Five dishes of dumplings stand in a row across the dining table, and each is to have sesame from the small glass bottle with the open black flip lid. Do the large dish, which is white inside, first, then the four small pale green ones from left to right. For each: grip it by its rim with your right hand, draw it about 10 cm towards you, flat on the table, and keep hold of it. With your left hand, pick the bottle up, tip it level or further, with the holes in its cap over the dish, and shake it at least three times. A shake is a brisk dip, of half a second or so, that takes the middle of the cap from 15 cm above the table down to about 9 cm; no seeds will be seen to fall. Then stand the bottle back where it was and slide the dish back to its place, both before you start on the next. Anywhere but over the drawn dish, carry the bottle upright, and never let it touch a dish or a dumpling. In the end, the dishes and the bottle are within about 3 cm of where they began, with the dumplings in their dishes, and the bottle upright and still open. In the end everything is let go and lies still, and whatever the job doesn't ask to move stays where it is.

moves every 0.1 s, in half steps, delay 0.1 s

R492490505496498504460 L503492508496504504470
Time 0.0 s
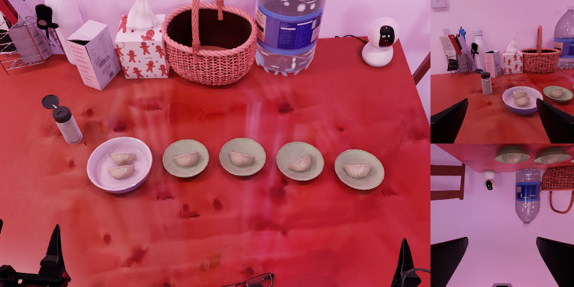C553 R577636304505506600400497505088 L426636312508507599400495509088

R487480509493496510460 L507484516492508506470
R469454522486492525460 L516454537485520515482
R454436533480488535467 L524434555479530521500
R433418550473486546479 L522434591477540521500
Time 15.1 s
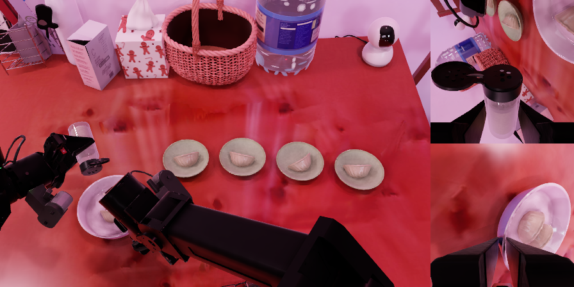C553 R456674328461583539439444556010 L440644353556535575555416498038

L498520504
L498436502
L500386504
L500398498
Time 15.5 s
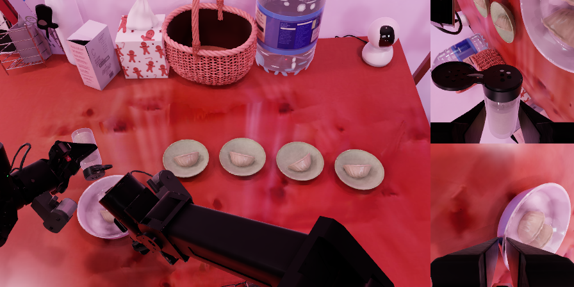C553 R456674328461583539439444556010 L439643354555533577556417495038

L501496492490500501490
L501578492492500501490
L500628494492500501490
L500614500
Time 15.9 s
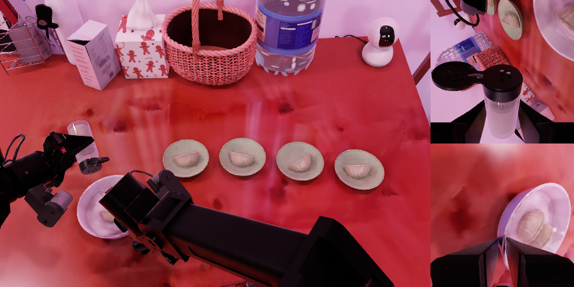C553 R456674328461583539439444556010 L439644353555535575555417498038

L498516504
L500434502
L500386504
L500398498
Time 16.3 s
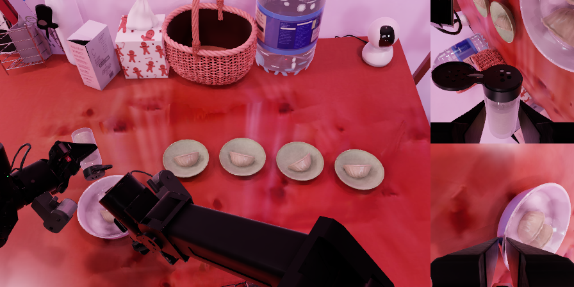C553 R456674328461583539439444556010 L439643354555532577556417495038

L501496492490500499490
L501580492490500499490
L500628494490498499490
L500612500
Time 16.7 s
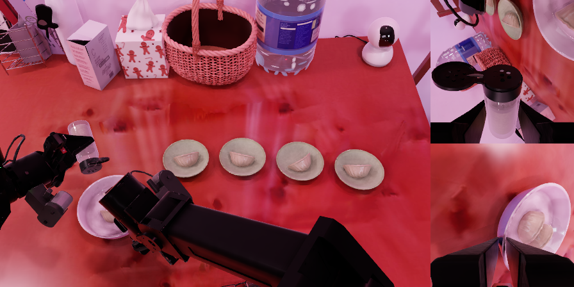C553 R456674328461583539439444556010 L440647353556536575555417499038

L498516504
L498434502
L500392502
L500408498
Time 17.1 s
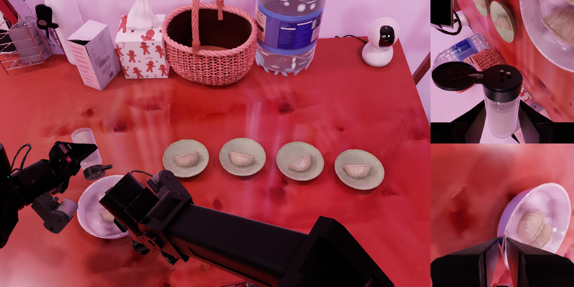C553 R456674328461583539439444556010 L439643354555532577556417494038

L495472492475492482490
L490514493462484464490
L485548489442472434490
L483554487430462412490
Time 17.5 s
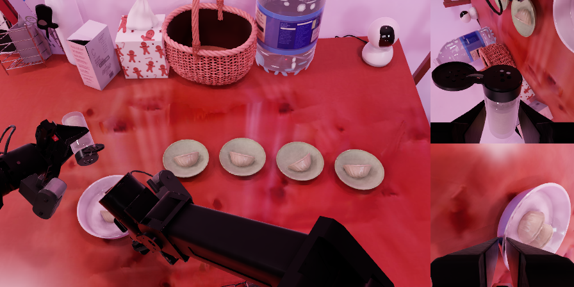C553 R456674328461583539439444556010 L439636353555534576544411508038

L489552483424458401490
L495546480423456399490
L504542474423456399490
L510538469423456399490
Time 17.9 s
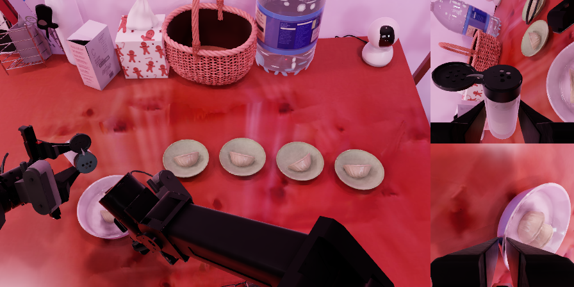C553 R456674328461583539439444556010 L437646349555536575475422557038

L518528469423454399490
L522522469423454399490
L520510475437462416490
L513506481450468435490
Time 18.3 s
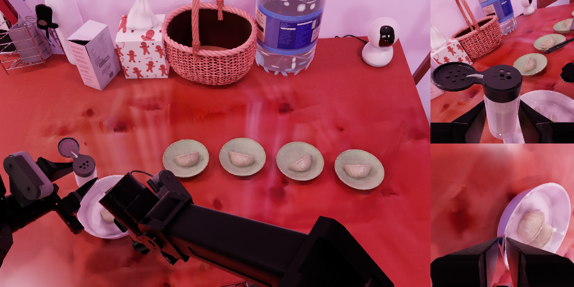C553 R456674328461583539439444556010 L439650344557537574431473567038

L505500492474482464490
L502502498489490485490
L500502502496496496490
hold
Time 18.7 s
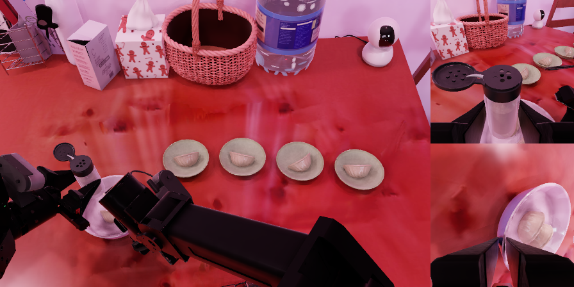C553 R456674328461583539439444556010 L441650343557536574421500561038

hold
hold
L493502510
L487500521500502500490
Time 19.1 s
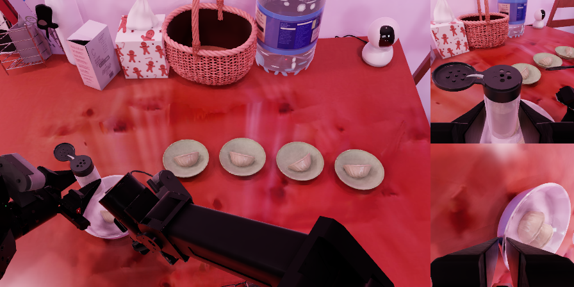C553 R456674328461583539439444556010 L441650343557536574421501561038

L475500544500506500490
L464500560500510500490
L449500585500512502490
L444502600500516500490
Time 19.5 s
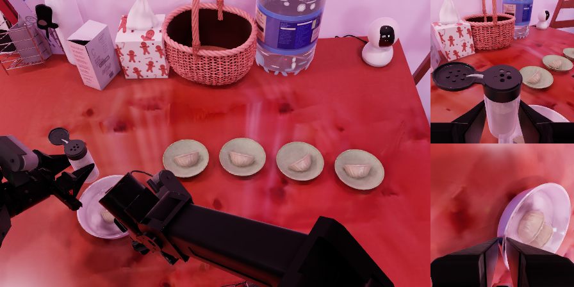C553 R456674328461583539439444556010 L434649356559536572423501563038

L439504608500516500490
L439504608498518500490
L440518602498518500490
L444532596496518498490
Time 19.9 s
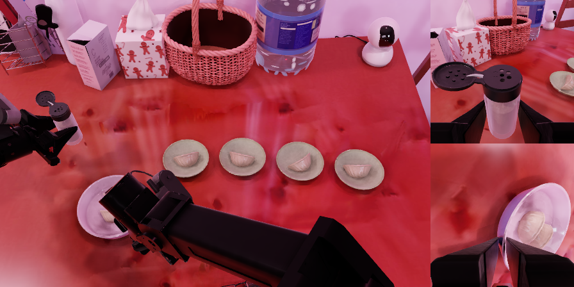C553 R456674328461583539439444556010 L422649376564536568427499569038

L464566560496514496490
L484588531496510496490
L499580508498508498490
L502558502
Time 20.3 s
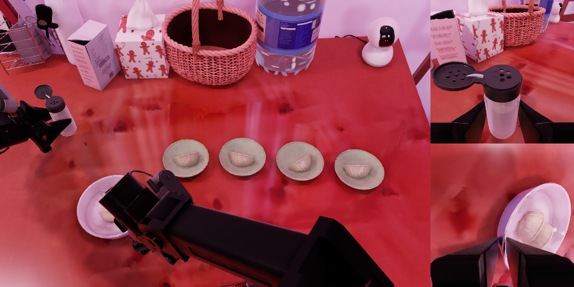C553 R456674328461583539439444556010 L414661388567537564431502572038

L504528500
L504518498
L506512496502504498521
L506510494500504496521
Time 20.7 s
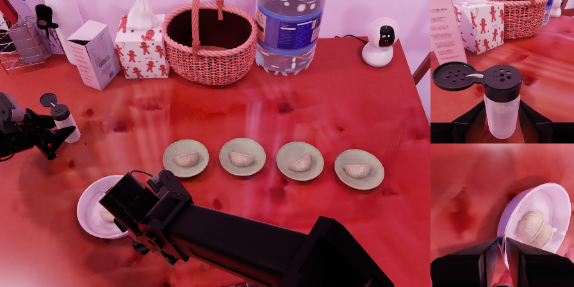C553 R456674328461583539439444556010 L414666389567537564431500573039

L506508494498504496518
L504512494
R501500508 L495510486
R501498514 L489506479
